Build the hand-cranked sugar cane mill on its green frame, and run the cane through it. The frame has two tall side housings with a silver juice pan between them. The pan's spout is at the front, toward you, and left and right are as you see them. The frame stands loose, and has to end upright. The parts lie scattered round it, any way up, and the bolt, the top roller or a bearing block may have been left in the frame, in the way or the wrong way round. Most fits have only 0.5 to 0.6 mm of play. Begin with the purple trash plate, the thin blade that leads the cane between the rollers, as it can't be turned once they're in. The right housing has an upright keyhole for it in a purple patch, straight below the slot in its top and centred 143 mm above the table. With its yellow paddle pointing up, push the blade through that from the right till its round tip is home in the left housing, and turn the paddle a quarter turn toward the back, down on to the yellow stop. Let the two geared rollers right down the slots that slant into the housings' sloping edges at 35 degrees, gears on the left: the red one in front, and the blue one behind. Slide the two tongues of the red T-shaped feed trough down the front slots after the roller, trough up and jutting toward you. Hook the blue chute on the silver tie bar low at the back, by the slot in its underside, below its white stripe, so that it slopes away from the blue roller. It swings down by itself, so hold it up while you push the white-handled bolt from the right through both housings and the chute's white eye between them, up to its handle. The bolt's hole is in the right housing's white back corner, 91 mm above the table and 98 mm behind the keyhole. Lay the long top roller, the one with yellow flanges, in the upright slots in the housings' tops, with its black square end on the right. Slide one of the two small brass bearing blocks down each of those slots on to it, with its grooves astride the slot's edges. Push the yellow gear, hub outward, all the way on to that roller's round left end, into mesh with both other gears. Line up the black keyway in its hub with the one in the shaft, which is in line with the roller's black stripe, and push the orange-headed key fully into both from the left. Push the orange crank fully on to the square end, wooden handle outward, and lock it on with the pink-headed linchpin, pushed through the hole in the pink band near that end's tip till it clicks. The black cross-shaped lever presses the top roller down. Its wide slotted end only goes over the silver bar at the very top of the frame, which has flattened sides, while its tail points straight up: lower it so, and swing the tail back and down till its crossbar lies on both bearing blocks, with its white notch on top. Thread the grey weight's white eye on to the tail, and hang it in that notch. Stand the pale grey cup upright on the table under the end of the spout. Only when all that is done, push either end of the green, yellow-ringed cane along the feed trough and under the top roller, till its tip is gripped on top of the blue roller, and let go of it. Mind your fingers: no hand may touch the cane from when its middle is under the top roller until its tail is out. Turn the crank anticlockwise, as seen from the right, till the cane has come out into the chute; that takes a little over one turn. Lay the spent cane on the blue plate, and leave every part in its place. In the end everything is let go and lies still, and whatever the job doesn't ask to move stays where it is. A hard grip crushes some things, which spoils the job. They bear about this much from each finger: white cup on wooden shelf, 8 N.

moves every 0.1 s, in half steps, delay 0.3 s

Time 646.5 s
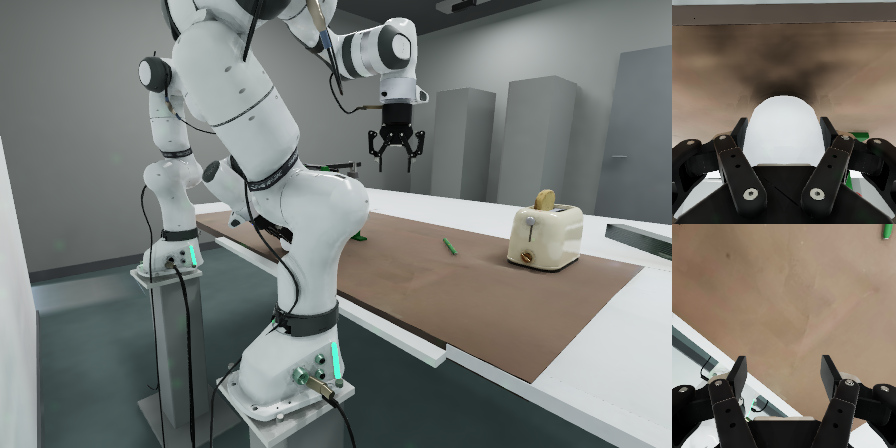C513 R539520475500600500600500490069e462451383 L465580525556571544438501578070e369448550

L503512501
L502512499
L502512499
L503512498
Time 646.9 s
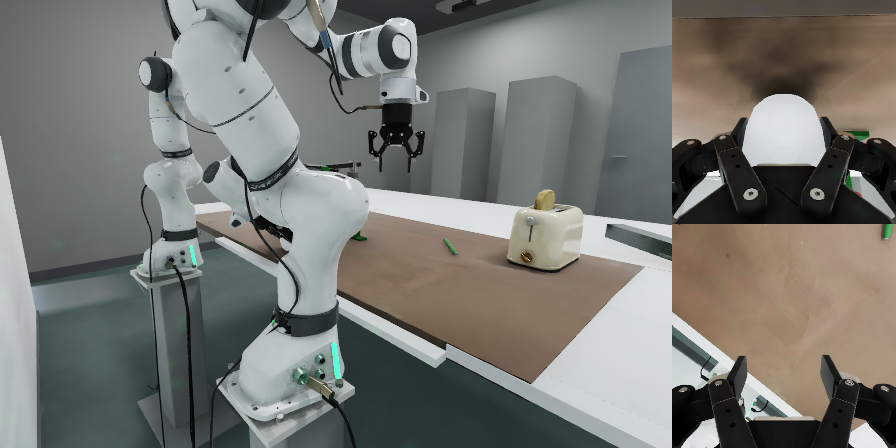C513 R539520475500600500600500490069e462451383 L465580526556570544438501578070e370448550

L503512498
L503512498
L503510498
L505504497
L508500497
L508498497
L503496498
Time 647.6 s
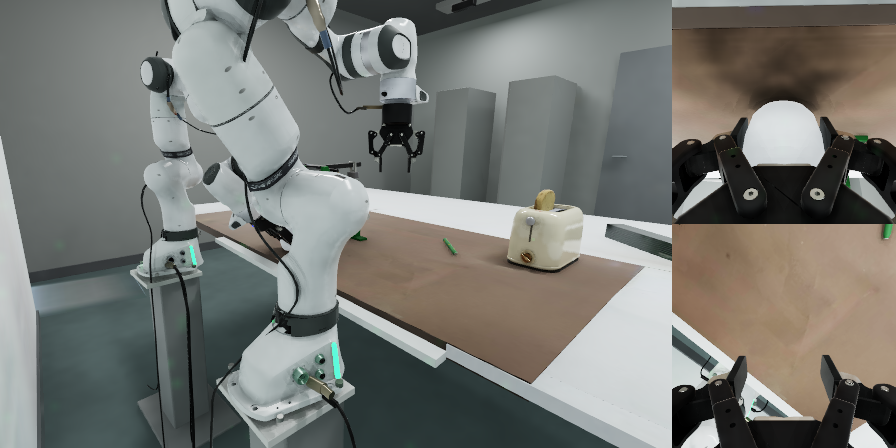C513 R539520475500600500600500490069e462451383 L465582526556571544438500578070e371448550

L502498499
hold
hold
L502498503
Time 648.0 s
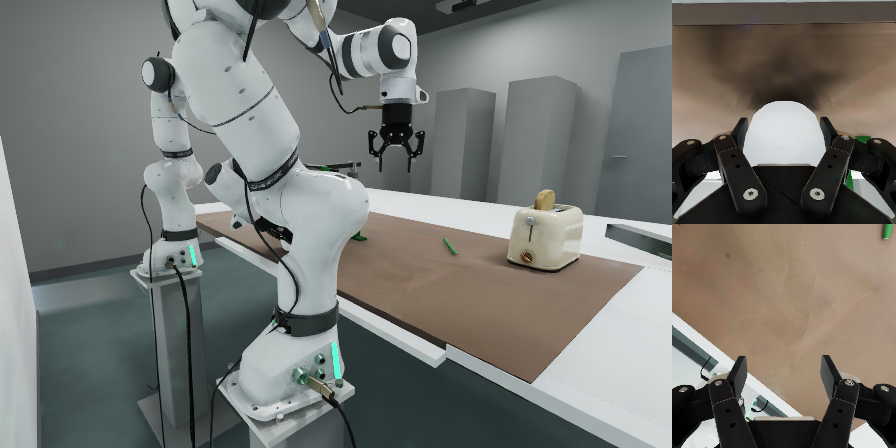C513 R539520475500600500600500490069e462451383 L466582526556571544438501578070e372448550

L507498507
L508498509
L512500511
L515500511
L514502510
L514502510
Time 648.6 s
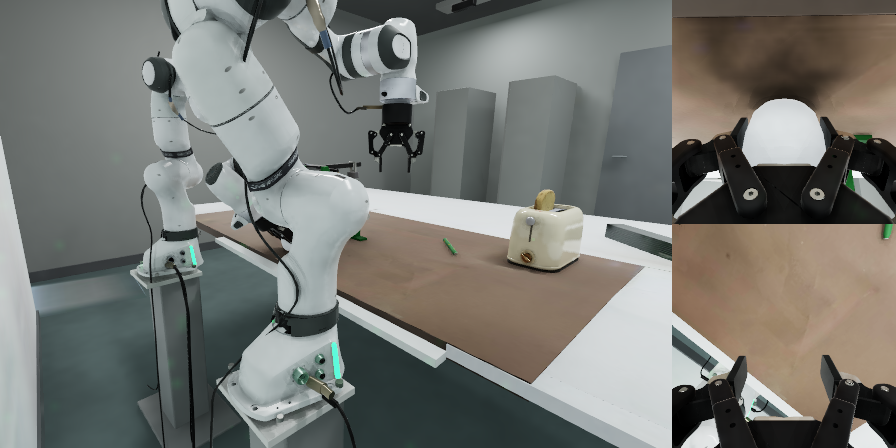C513 R539520475500600500600500490069e462451383 L466582526556570544438501578070e372448550

L514504510
L513504508
L513504508
L513504508
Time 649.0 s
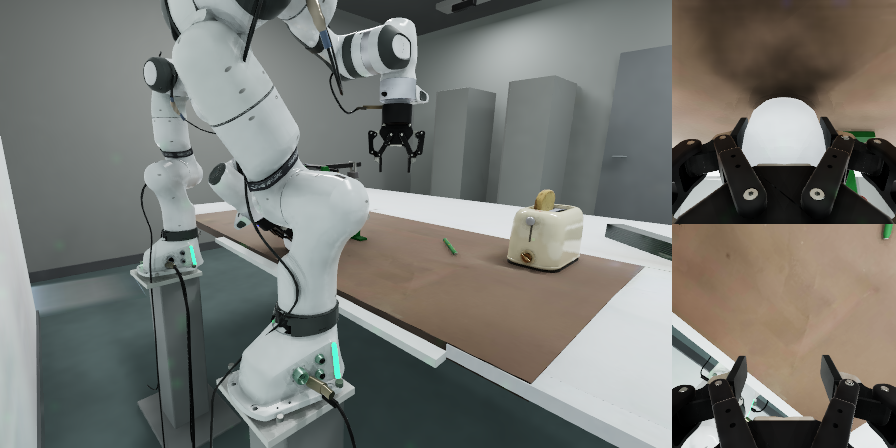C513 R539520475500600500600500490069e462451383 L468581528556570545437501578070e373448550

L512502506
L513502505
L515502507
L513504505
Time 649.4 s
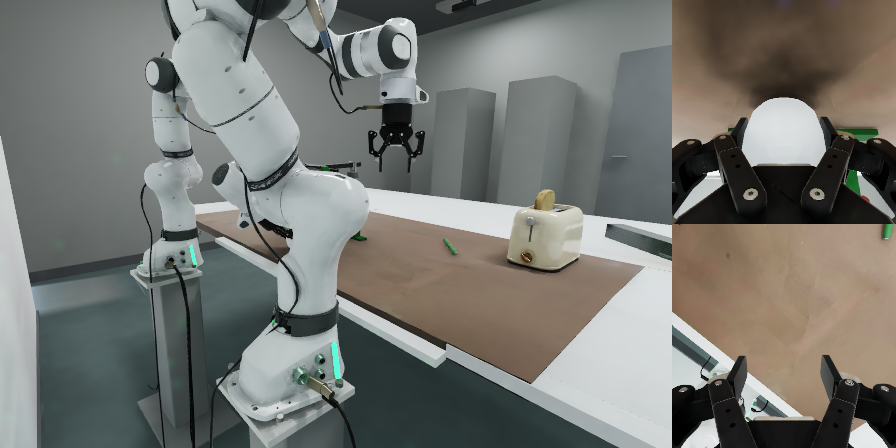C513 R539520475500600500600500490069e462451383 L470581530556570545437501578070e374448551

L515504507
L515504507
L513504505
L513504505
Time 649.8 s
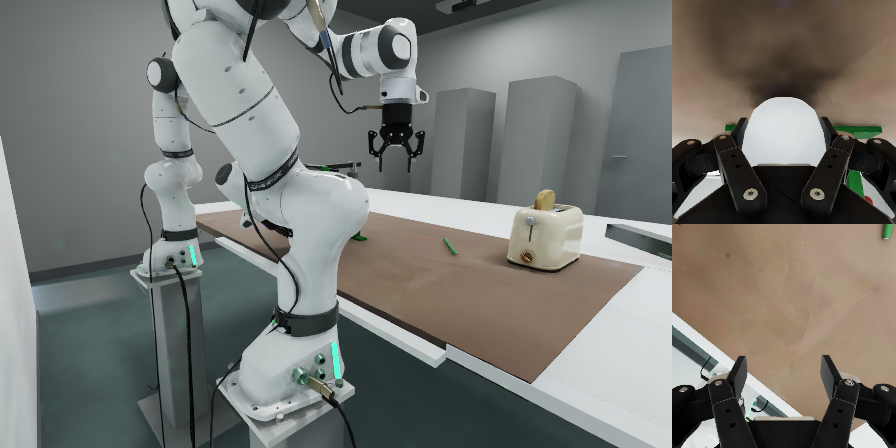C513 R539520475500600500600500490069e462451383 L472581531556569545437501577070e375448551

L515502507
L513502505
L509502503
L504502499
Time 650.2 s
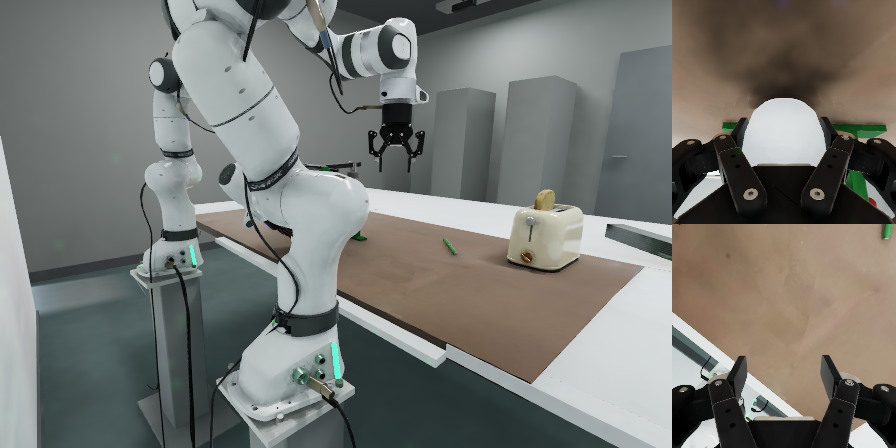C513 R539520475500600500600500490069e462451383 L474582533556569545436501577070e376449551

L502502496501506504500
L502502496499506503500
hold
hold
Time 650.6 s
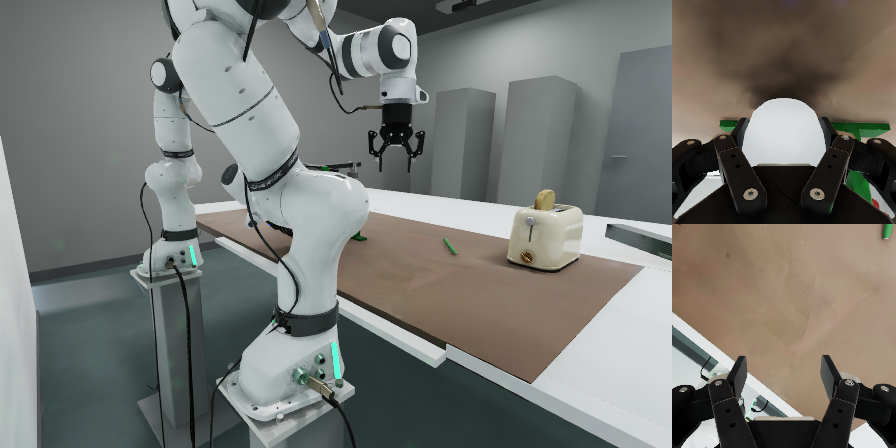C513 R539520475500600500600500490069e462451383 L475582534556570545436501577070e377449552

hold
hold
hold
hold
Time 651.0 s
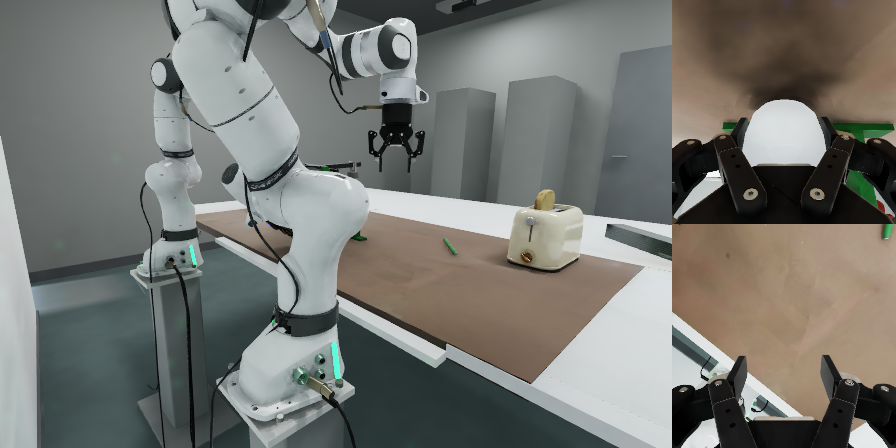C513 R539520475500600500600500490069e462451383 L475582533556570544438501578070e377449552

L498500501500500500517
L498500501500500500517
L498500501500500500516
L498498501
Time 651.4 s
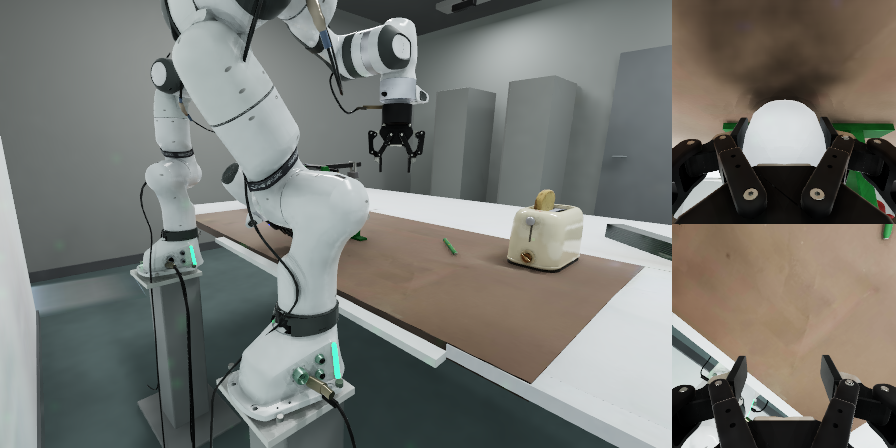C513 R539520475500600500600500490069e462451383 L475582533556570544438501579070e377449552

hold
hold
hold
hold
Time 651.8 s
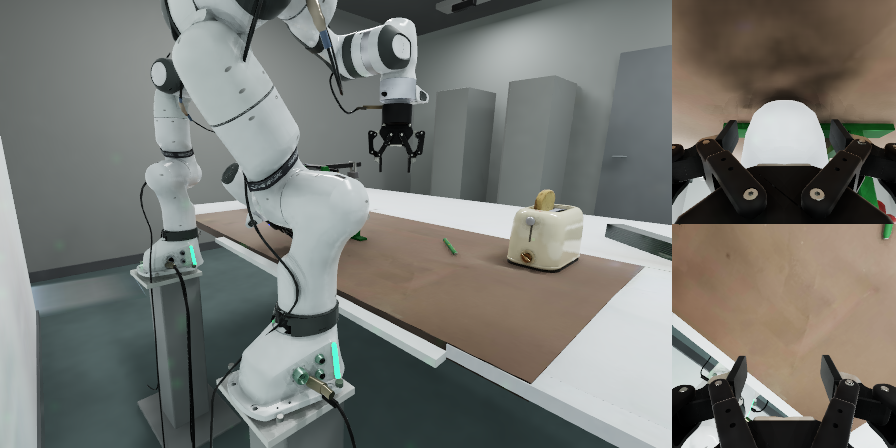C513 R539520475500600500600500490069e462451383 L475582533556570543438501579087e377449552

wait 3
R522516514500500500477 L490488492
R545532527501500502477 L480476485
R562546537501500502477 L471464479
R577558544499500503493 L457446469
R583562550 L442430462
R584560552499500503500 L434422460
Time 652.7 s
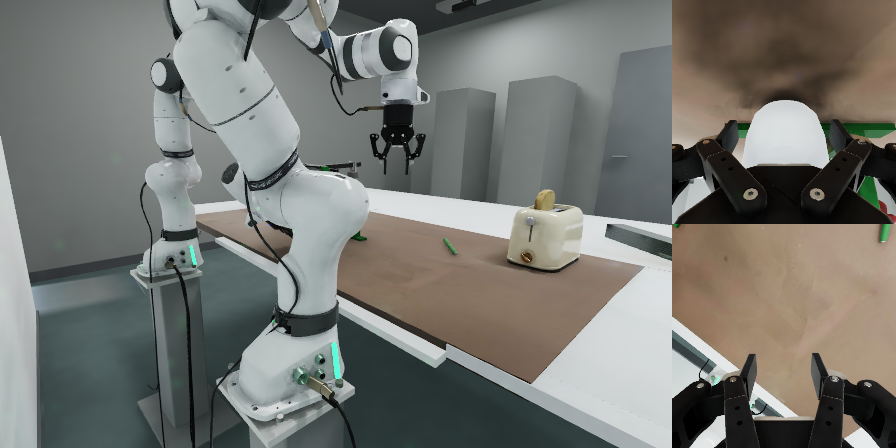C513 R541521477500600501599500490049e463450385 L475582533556571543439500579087e376449552

R585554553 L428420484499492498500
R588550554 L426422509497486499500
R585548553 L427428531494482499500
R587548552 L427432553489476502500
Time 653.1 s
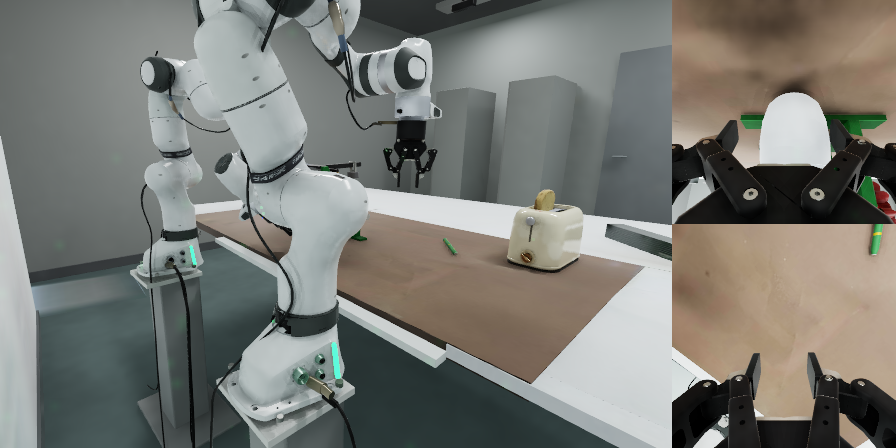C513 R550530482499600503599502489046e471447392 L471575527555572542439501579087e368447552

R588550554 L425438568485472503500
R588552554 L427442577482470505500
R588554554 L425444581482468505500
R589554555 L423446579480468506500
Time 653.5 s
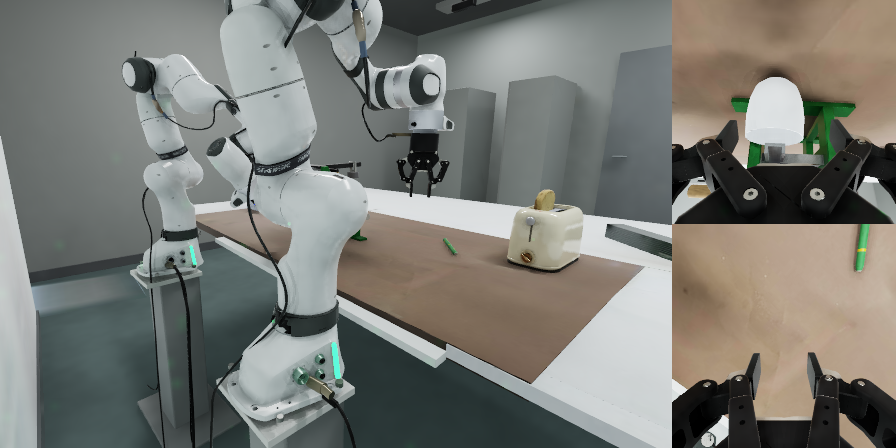C513 R560537489498600504599502489046e481445401 L464566529551575543433503574087e353446554

R588554554 L421448576480468506500
R589556555 L421450572477470506500
R589556555494500499500 L419452570476470507500
R589558555 L418454568476470507500
